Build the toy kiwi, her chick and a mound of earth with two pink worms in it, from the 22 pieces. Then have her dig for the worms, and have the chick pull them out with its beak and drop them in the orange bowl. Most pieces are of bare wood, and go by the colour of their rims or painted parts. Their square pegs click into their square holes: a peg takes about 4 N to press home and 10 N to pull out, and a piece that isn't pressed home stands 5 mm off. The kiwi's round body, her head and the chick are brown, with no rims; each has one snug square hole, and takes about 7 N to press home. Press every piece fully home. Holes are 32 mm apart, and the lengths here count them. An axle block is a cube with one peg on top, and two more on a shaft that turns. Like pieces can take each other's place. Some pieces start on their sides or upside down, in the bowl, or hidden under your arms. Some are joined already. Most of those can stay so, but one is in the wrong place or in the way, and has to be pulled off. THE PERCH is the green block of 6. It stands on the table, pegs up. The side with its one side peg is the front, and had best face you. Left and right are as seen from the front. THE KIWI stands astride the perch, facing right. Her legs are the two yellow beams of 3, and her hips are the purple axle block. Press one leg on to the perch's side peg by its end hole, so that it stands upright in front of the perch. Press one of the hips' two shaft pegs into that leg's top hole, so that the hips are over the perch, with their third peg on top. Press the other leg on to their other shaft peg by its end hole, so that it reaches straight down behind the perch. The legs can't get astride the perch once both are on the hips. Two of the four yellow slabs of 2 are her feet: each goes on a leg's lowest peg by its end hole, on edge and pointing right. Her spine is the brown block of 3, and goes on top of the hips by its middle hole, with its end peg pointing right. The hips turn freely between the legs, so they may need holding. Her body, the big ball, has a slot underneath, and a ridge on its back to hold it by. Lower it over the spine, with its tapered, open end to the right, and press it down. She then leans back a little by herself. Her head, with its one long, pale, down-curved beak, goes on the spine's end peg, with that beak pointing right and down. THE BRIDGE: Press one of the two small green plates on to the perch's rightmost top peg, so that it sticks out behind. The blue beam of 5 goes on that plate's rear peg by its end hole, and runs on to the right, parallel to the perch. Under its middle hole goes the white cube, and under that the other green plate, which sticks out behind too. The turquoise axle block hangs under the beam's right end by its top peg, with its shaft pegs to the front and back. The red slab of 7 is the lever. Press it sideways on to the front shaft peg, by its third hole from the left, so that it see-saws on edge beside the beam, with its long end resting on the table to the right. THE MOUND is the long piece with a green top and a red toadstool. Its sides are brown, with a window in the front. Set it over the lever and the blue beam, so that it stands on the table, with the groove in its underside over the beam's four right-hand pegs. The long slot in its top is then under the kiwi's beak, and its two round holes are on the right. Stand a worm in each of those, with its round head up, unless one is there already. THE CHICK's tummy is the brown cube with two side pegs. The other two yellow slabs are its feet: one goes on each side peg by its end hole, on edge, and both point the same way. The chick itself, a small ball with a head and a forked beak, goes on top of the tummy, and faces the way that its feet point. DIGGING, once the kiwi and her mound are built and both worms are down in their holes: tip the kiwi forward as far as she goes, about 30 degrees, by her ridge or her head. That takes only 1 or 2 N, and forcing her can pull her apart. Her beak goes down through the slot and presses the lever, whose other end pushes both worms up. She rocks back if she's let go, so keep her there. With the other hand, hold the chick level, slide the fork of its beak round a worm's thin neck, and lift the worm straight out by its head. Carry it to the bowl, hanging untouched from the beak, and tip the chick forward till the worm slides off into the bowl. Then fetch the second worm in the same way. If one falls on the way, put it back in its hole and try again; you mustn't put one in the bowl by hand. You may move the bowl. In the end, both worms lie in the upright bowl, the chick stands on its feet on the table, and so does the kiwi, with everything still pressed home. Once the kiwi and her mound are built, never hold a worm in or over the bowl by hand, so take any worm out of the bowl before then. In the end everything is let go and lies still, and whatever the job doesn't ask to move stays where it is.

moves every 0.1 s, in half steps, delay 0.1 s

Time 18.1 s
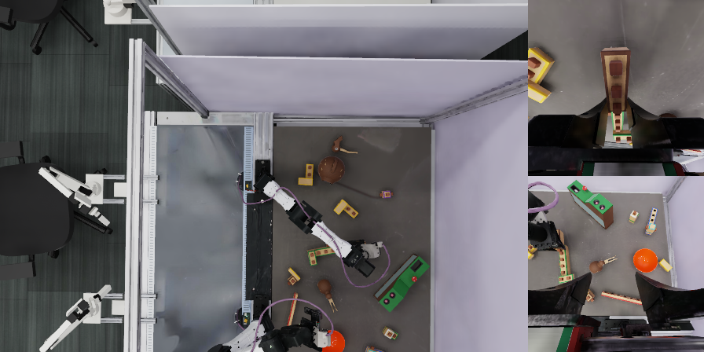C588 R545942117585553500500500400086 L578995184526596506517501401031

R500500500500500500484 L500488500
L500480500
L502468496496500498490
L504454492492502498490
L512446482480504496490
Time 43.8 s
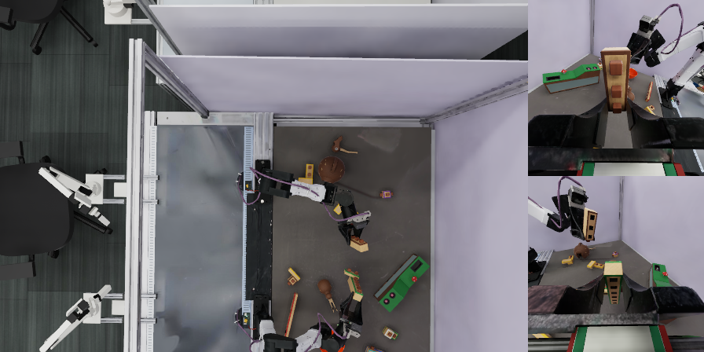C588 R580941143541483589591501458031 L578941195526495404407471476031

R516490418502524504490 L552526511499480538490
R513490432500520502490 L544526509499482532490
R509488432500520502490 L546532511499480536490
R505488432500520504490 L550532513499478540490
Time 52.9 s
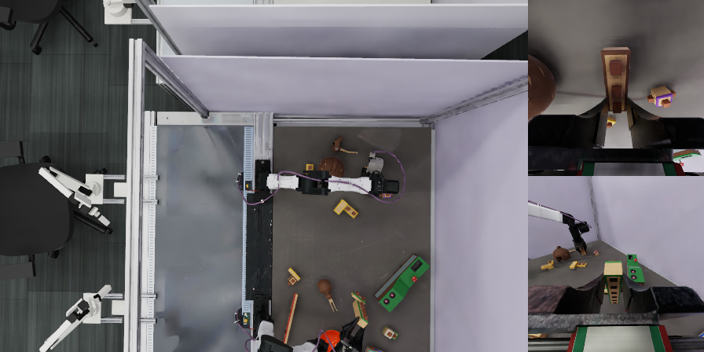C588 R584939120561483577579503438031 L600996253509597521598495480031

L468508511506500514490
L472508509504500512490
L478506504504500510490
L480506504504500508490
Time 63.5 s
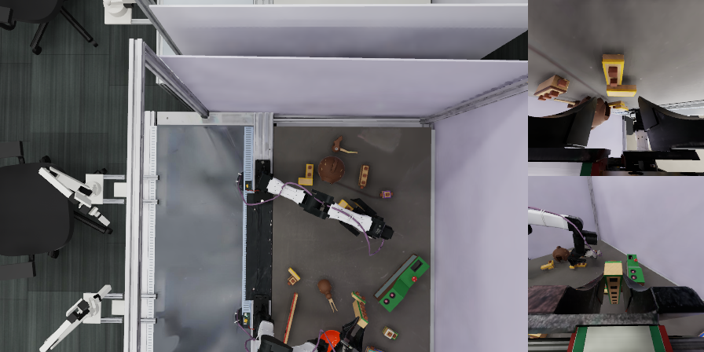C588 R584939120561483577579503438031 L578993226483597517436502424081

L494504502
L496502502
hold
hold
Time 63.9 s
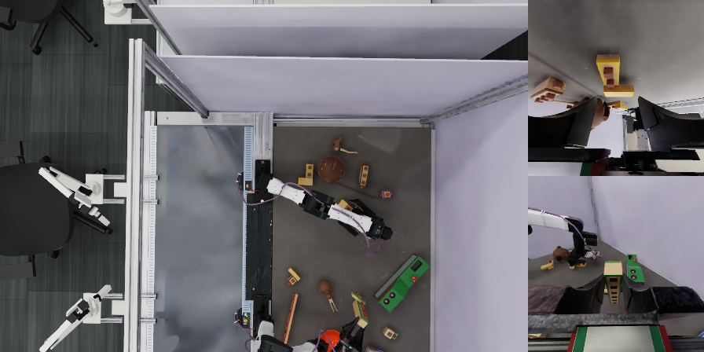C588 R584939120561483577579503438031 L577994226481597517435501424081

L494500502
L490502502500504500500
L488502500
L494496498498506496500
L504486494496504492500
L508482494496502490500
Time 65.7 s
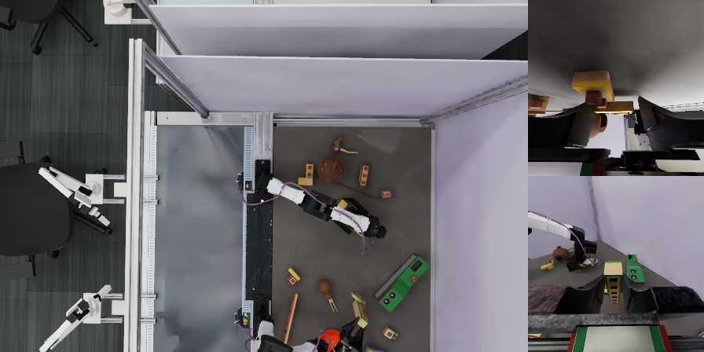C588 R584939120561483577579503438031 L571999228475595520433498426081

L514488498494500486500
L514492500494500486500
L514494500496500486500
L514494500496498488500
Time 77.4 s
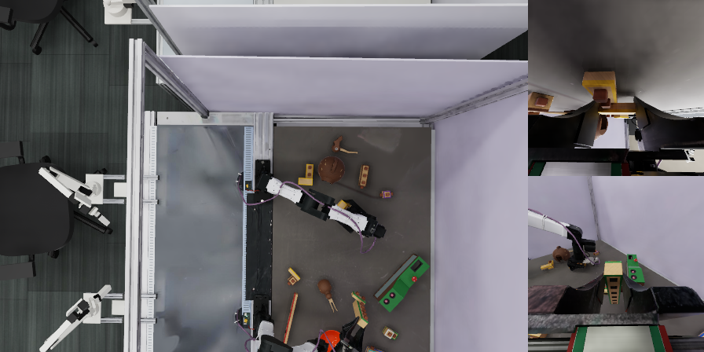C588 R584939120561483577579503438031 L573999227481597517433500426063

L506456496502500494490
L522448486504500484490
L532446479506498474490
L543454465509498462490
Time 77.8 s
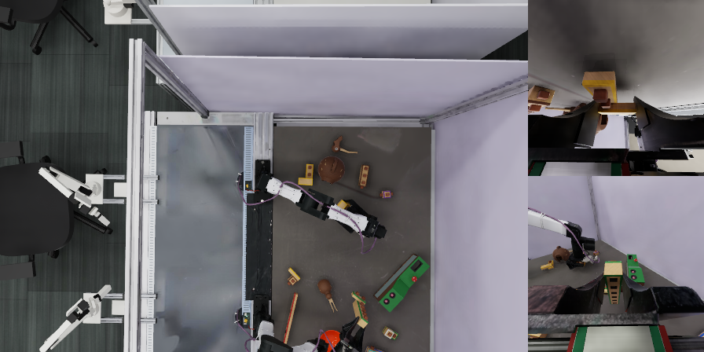C588 R584939120561483577579503438031 L573999227482597517433501426063

L549466455513498452490
L559474445511496444490
L571478439509492438490
L573484439507488434490
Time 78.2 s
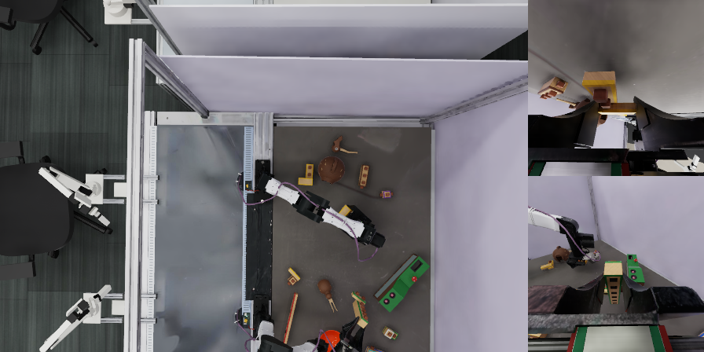C588 R584939120561483577579503438031 L577995221499598521433515427063

L573490439505486432490
L571496435501484432490
L569500431499484430490
L567498429493482428490
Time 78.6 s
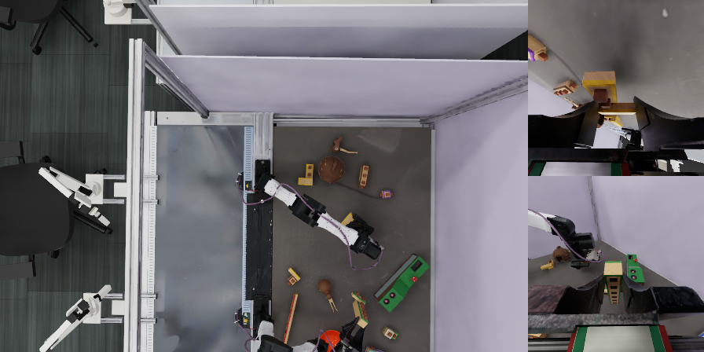C588 R584939120561483577579503438031 L583994213521595524441532426063

L565496427491480428490
L561488425485478426490
L562480421481478424490
L556474421477478424490
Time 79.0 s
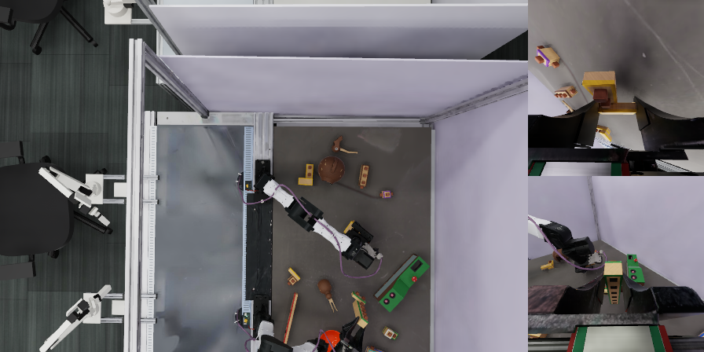C588 R584939120561483577579503438031 L587997204543587524453544423063

L552468421475476424490
L548462421471476427490
L543458423469474427490
L537454425465474429490
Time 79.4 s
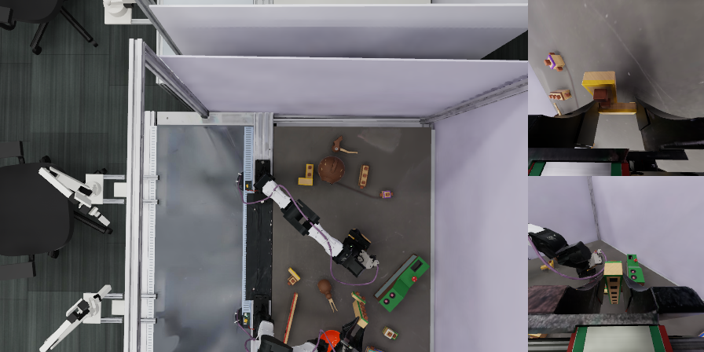C588 R584939120561483577579503438031 L589997194562576520469547417063

L531452427461474429490
L525456430459474431490
L521458430455474433490
L517464432453472435490
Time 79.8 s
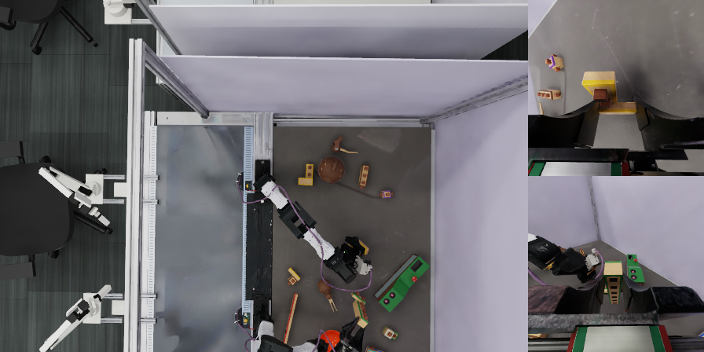C588 R584939120561483577579503438031 L589996185576562517485543411063

L513470436451472437490
L513470452459476447490
L509474462461478451490
L505480468463478457490
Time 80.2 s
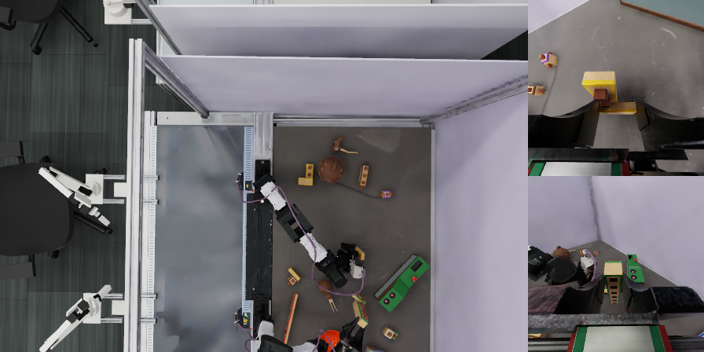C588 R584939120561483577579503438031 L588995178587548514498530405063

L501484472463480459490
L502484474469482467490
L502486476471484469490
L500488480473484471490
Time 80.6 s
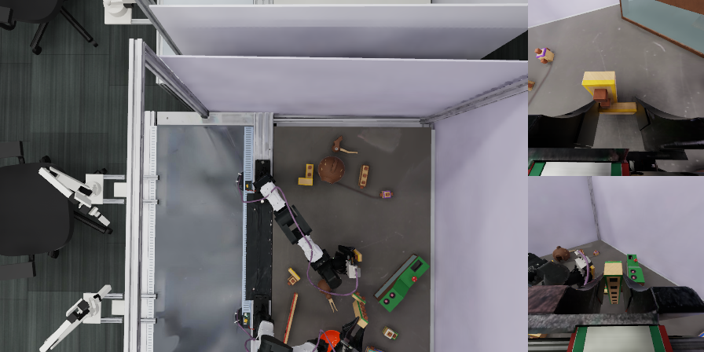C588 R584939120561483577579503438031 L587995175591539513506519402063

L496496484473484471490
L492500486476486474490
L492500486478486476490
L494500486478486476490
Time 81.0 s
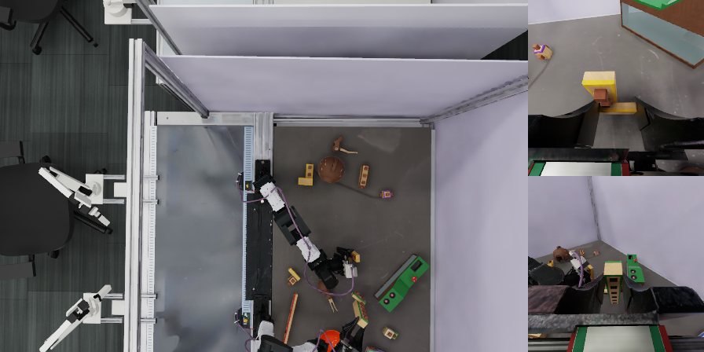C588 R584939120561483577579503438031 L586994173593533513509511401063

L498502490482486480490
L498506494486488484490
L500508498490490488490
L500510498492490488490
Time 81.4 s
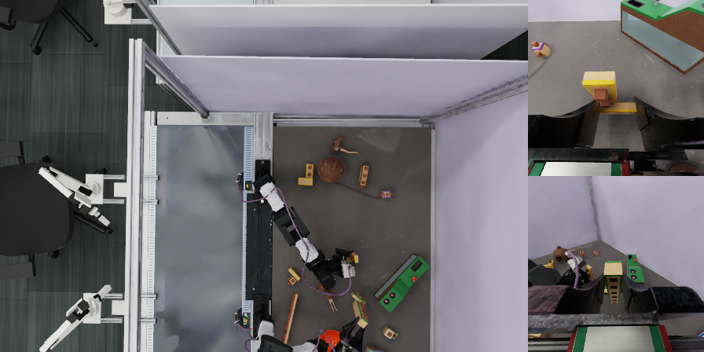C588 R584939120561483577579503438031 L586993171595530513512505401063

L500512500492490490490
L500512500494490490490
L500514500494492490490
L500514500494492490490
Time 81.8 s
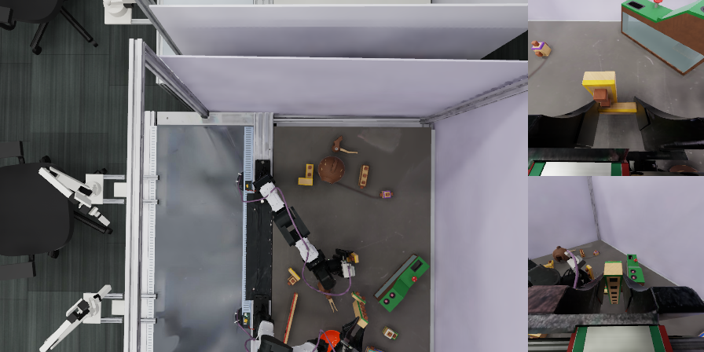C588 R584939120561483577579503438031 L586992171595529513512504401063

L500514498494492490490
L500514500496492490490
L500514500496492492490
L498514500496492492490
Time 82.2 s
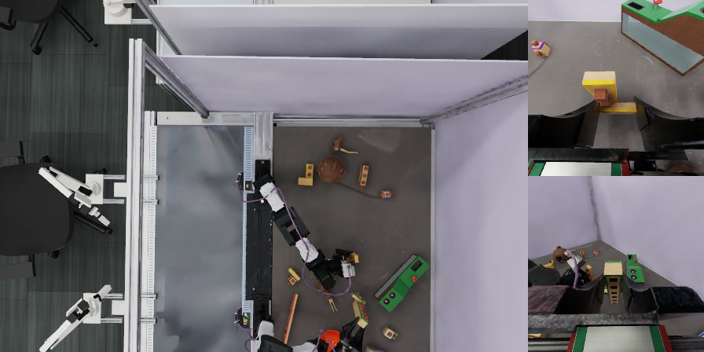C588 R584939120561483577579503438031 L586992171595529513512503401063

L498514500496492492490
L498514500496492492490
L498514500496492492490
L498514500496492492490
L498514500496492492490
L498516500496494492490
L498516500498496494490
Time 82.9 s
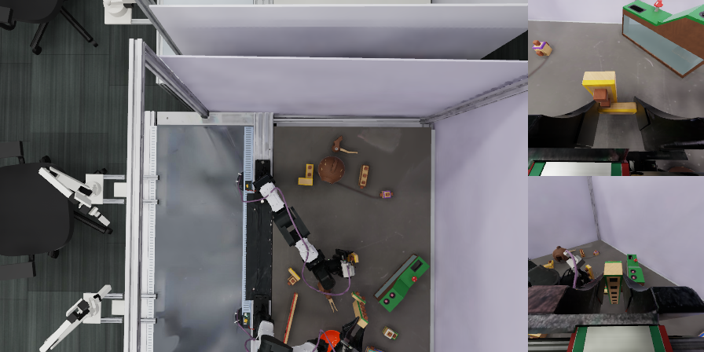C588 R584939120561483577579503438031 L586992171595527514514502401063

L500510500
hold
L504498498
L502498498
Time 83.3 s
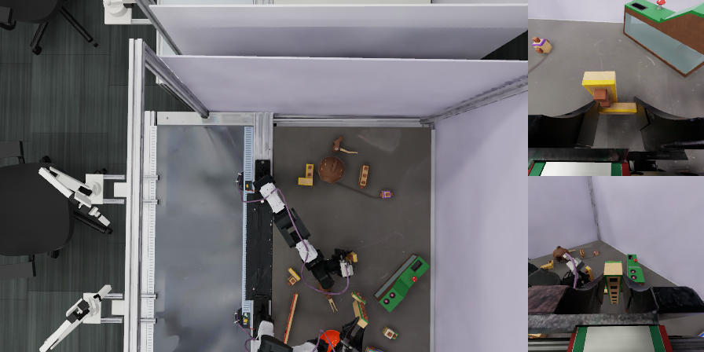C588 R584939120561483577579503438031 L586994172595526515515501401063

hold
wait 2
L504506498
L504514498
L506516498502500500490
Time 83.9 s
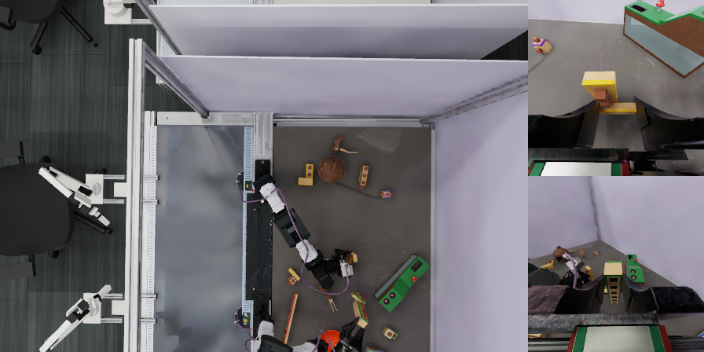C588 R584939120561483577579503438031 L586994171596525515516500401063

L506520500
L506518500
L506516500
L508516500
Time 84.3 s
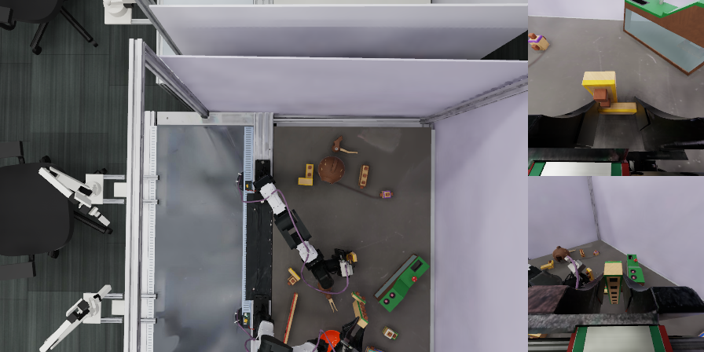C588 R584939120561483577579503438031 L586997171595526515516501401063

L508518502
L508514502502498500490
L508516502
L506516502
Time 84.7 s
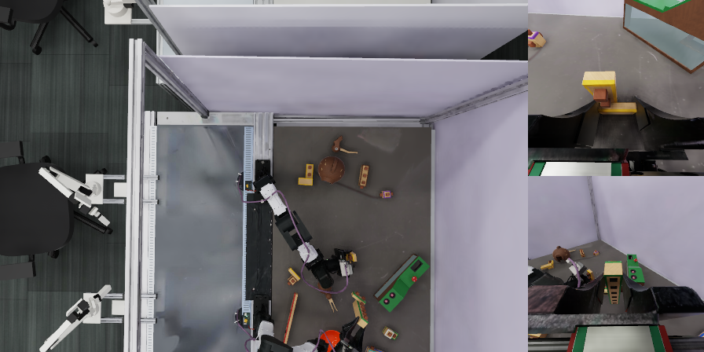C588 R584939120561483577579503438031 L586999171595525515516501401063

L506520502
L500500500500500500490
L500500500500500500490
hold
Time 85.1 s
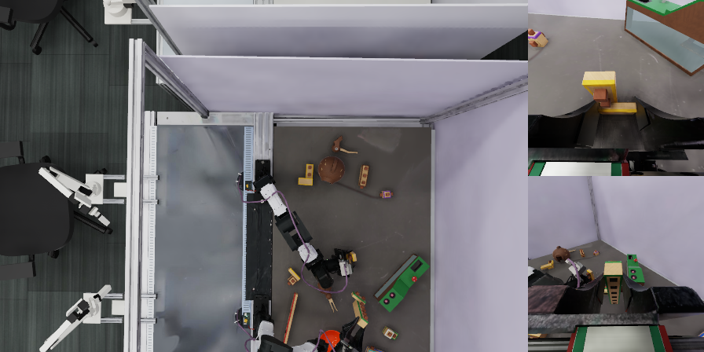C588 R584939120561483577579503438031 L586999171596524517517500402063

hold
L500502500500500502527
L500502500500500502527
L500502500500500502526
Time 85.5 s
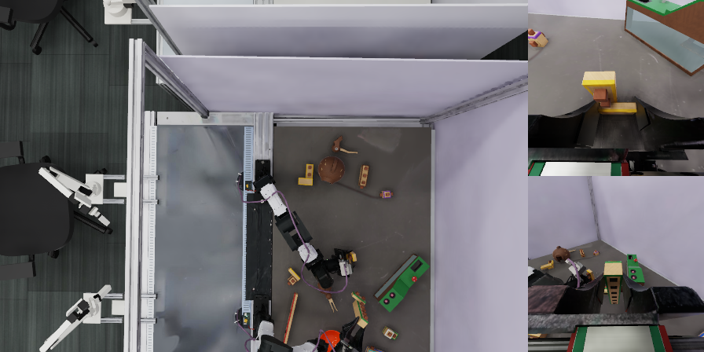C588 R584939120561483577579503438031 L586999171596524517517500402074

hold
hold
hold
hold
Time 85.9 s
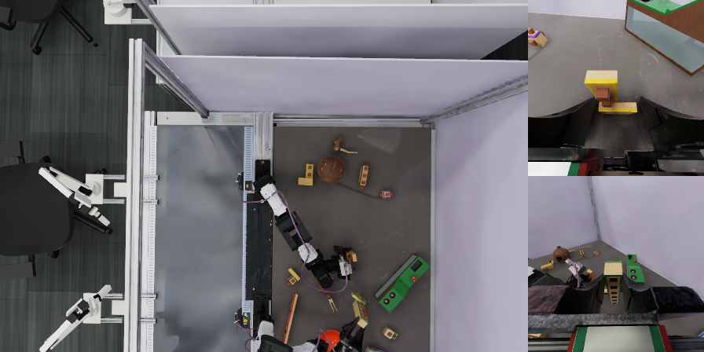C588 R584939120561483577579503438031 L586999171596524517518500402088

hold
L502496498
L502496496
L502496496
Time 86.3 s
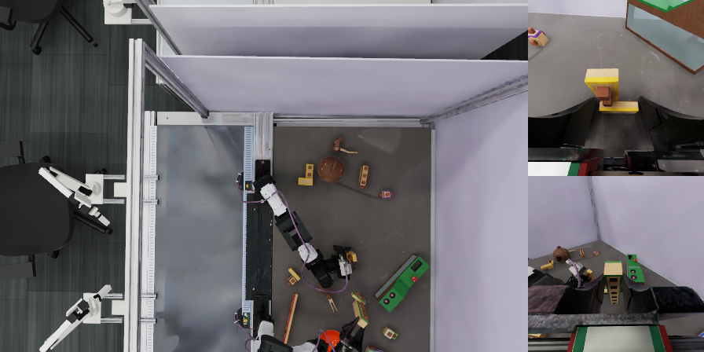C588 R584939120561483577579503438031 L586999172595525517518501402088

L502496496
L504494496
L496492494
L490490494
L476484490
L464478487
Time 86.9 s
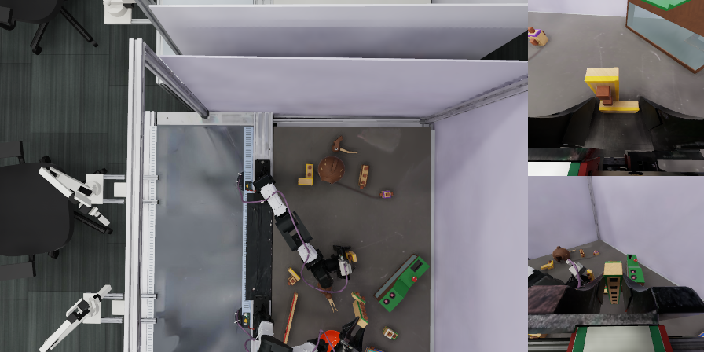C588 R584939120561483577579503438031 L585999172595525517517501402088

L458456487
L462434491498500500500
L476404498
L494378502494498502500
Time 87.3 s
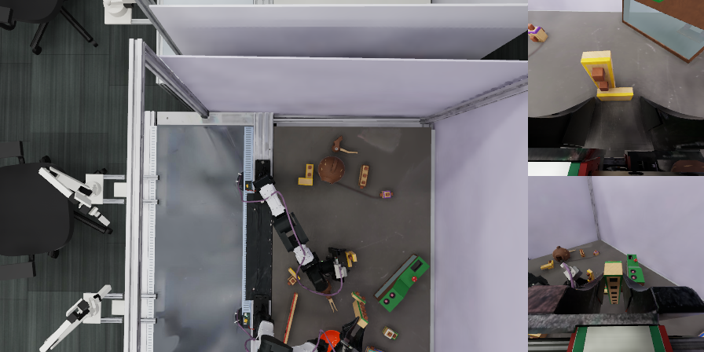C588 R584939120561483577579503438031 L579999169595527516515503401088

L504386502494498500500
L512384504492498502500
L514392514494500506500
L514408518496502508500
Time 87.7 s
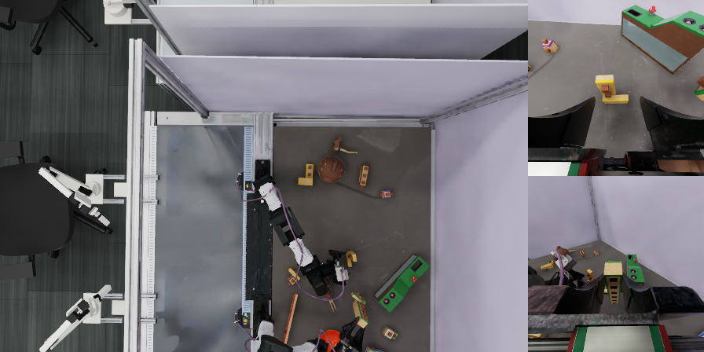C588 R584939120561483577579503438031 L579986169595528516516502401088

L522410526494504514500
L531416535490504518500
L539438547487504528500
L543458555483504536500
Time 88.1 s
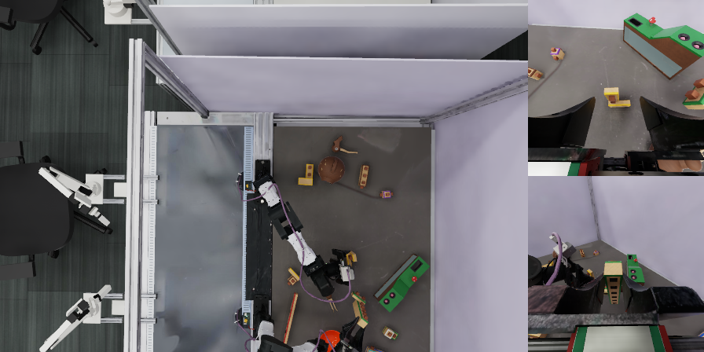C588 R584939120561483577579503438031 L582977172593534516516503401088

L537482561479506542500
L529496561475506546500
R504496510 L515500558471506549500
R510490520500498500490 L509494550469504547500
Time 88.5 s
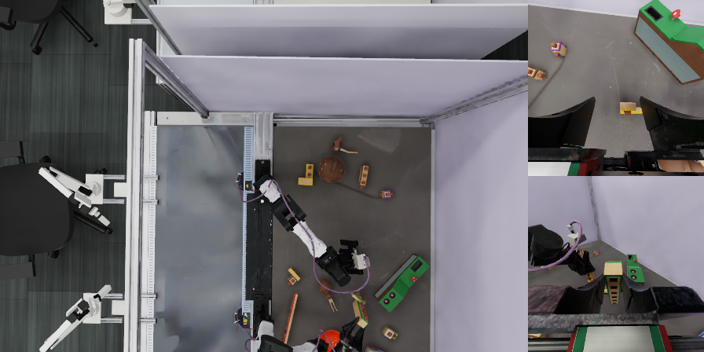C588 R584939120561483577579503438031 L589978184582556515518500402088

R510490520 L500480526473504533500
R515482528 L494472518472504525500
R519474532500498496490 L490470510474504518500
R521468534 L492466510476504516500
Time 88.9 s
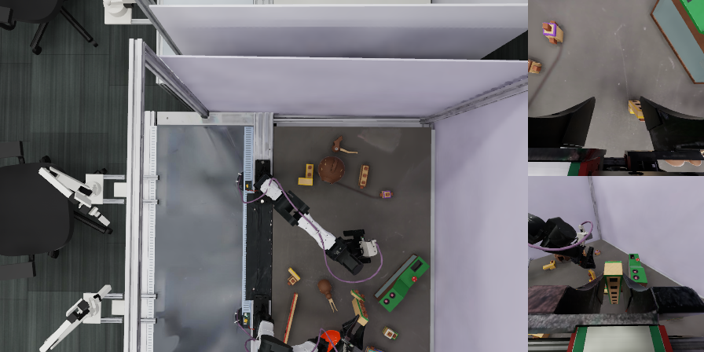C588 R584939123560484578580505440031 L589981190571570511519495402088

R519464530500500494490 L498462510478502512500
R516470522 L504460512480500508500
R512474518 L504458506482500504500
R510472518500502494490 L502456502482500502500
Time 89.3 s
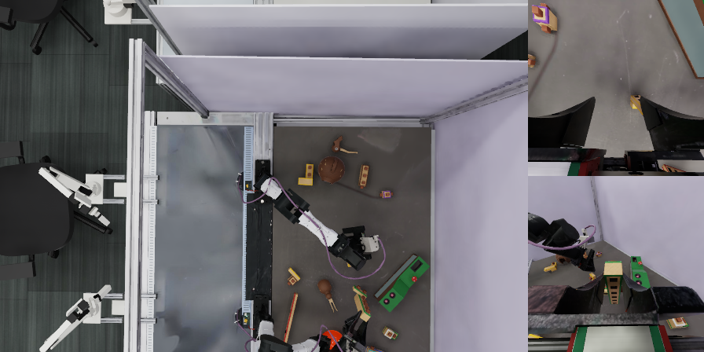C588 R586938127559483579581505441031 L589982192565576508521493402088

R510470520500502492490 L504454502482500500500
R510466520500500492490 L506452502482500498500
R510466518500500492490 L508452504484500498500
R508470514498500492490 L508452502486500496500
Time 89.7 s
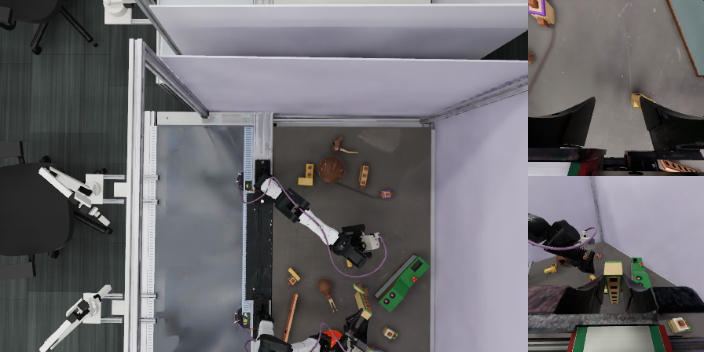C588 R587937129559483579581505441031 L588982194562579506522491403088

R506474508498502494490 L508454498488500494500
R504478506498502494490 L510454496488500494500
R502478506500502494490 L510452496488500492500
R502476506500500492490 L510452496488500492500
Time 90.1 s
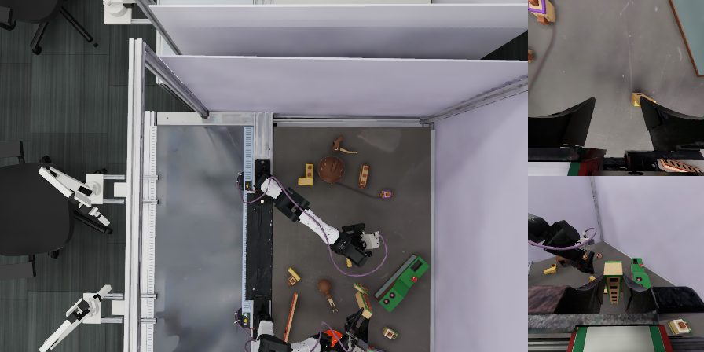C588 R588937130559483579581505441031 L588982194561579506522491403088

R502476506500500492490 L510456496488500492500
R500476508498500492490 L510456496488500492500
R500476508498500492490 L510456496488500492500
R500474506498500492490 L510456496488500492500
R500474506500500492490 L510456496488500492500
R500474508500500492490 L510458498490500492500
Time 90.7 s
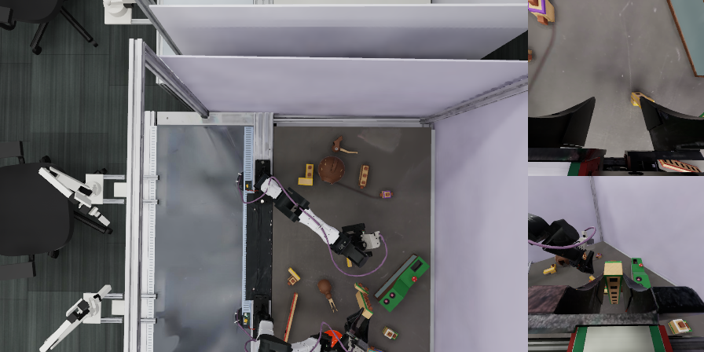C588 R588937129559483579580505441031 L588981194561579506522490403088

R500474506500500492490 L510464498492500494500
R500474506498500492490 L510468498492500494500
R500476508498500492490 L510470498492502494500
R500474506498500492490 L508474498492502496500
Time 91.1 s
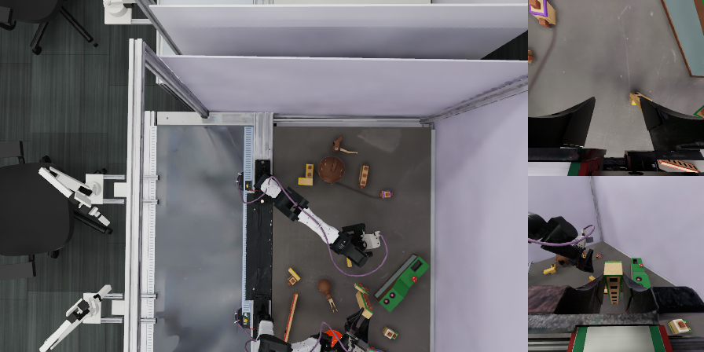C588 R588937129559483579580505441031 L588979193562579505522489403088

R500474506500500492490 L508474500492500496500
R500474506500500492490 L508472498494500494500
R500474506500500492490 L508472498494500494500
R500474508498500492490 L508472498494500494500
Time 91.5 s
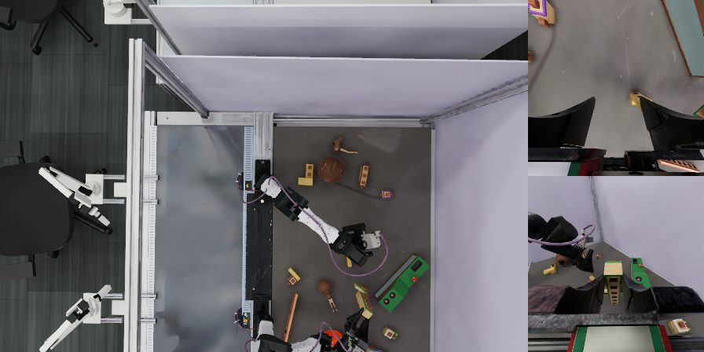C588 R588937130559483579580505441031 L588979194561579504522488403088

R500474506498500492490 L508472498494500494500
R500476506498500492490 L508472498494500494500
R502480504500500494490 L508472498494500494500
R502482504 L508474498494500494500
R502482504 L508478498494500496500
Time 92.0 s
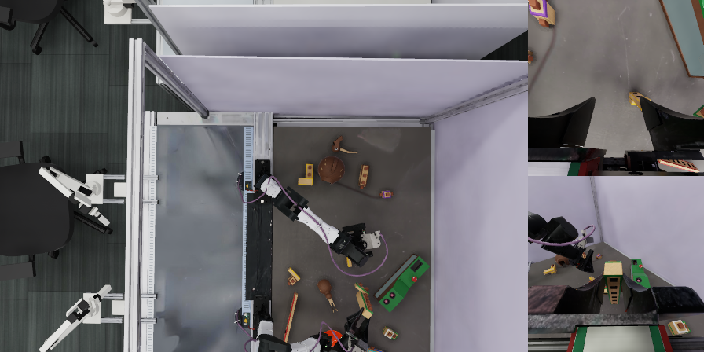C588 R588936130559483579580505441031 L588978193562578504522487403088

R502482504500500494490 L506488500
R504476518500500494490 L502498504496500504500
R509470532500498494490 L498502512494500508500
R513460556500496492490 L494500522488498516500
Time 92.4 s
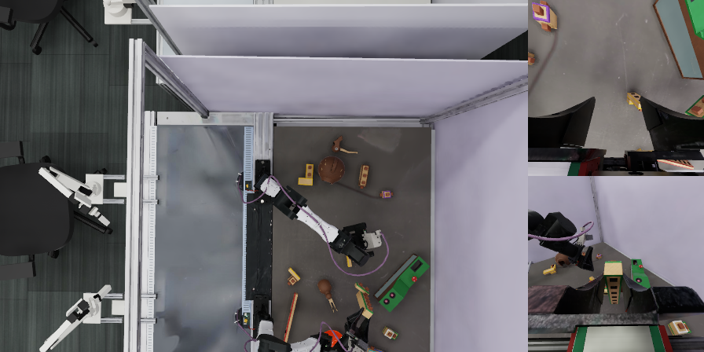C588 R588935131559482579581505441031 L589976194563578502522485404088

R513452574498496492490 L491500530484496522500
R513454568498498494490 L487498528482494524500
R509458572 L481496526481494526500
R505458570498500496490 L474496522481496528500
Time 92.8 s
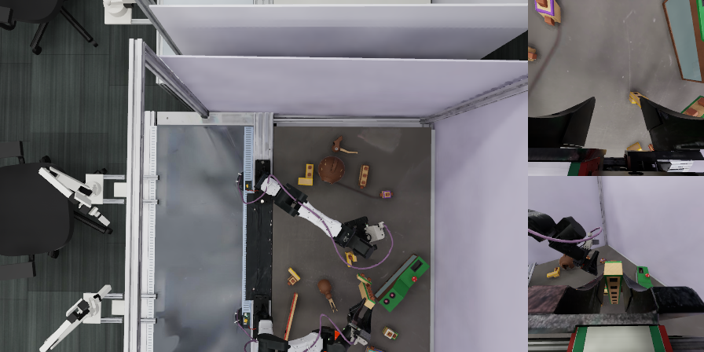C588 R589930142554481582583503445031 L589975199556583500527481406088

R503462574 L470498523479496528500
R489464578496498496490 L468494525479494530500
R480468578 L466492525477494530500
R473470573496500496490 L466490519477494530500
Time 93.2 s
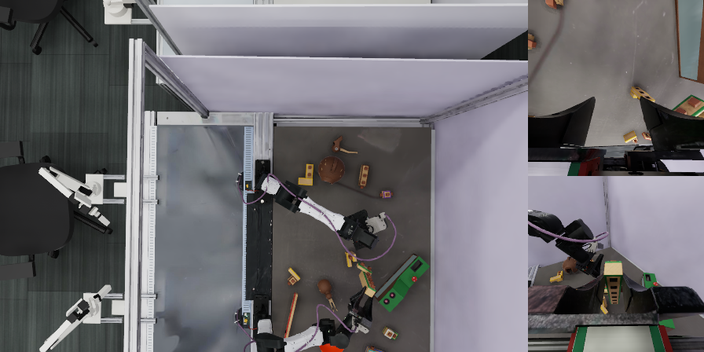C588 R588927154552482583585502447031 L587974203547588494534476409088

R463472569496498494490 L464488519477494528500
R457476567494498492490 L462488517475492530500
R453480563494498492490 L462486517477492528500
R443486563494496492490 L464482515475492528500
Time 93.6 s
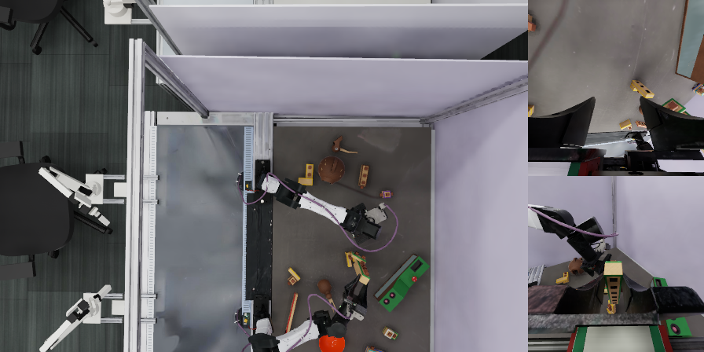C588 R582925166550483585586501450031 L585971208536592486542471414088

R437494559494496494490 L464480513475492528500
R437504555492496496490 L462478511473492529500
R433518553490496498490 L462476511473490529500
R429526551490496498490 L460474511473490529500
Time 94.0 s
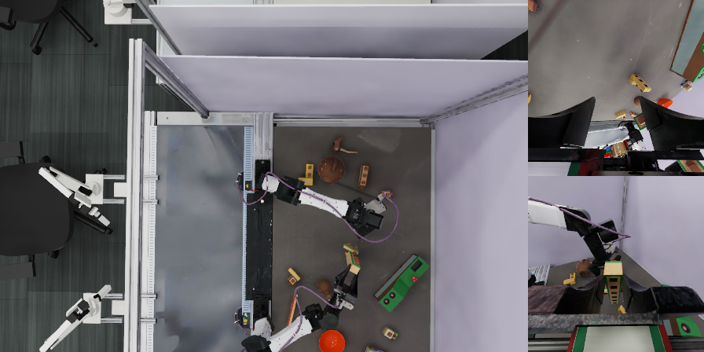C588 R572921177545483587588497454031 L582968212528594478551466421088

R431530547490496498490 L462472509473490529500
R429532547488496498490 L460468509471490529500
R431530547488496496490 L458464509469488531500
R443528539488496496490 L460468505471490529500
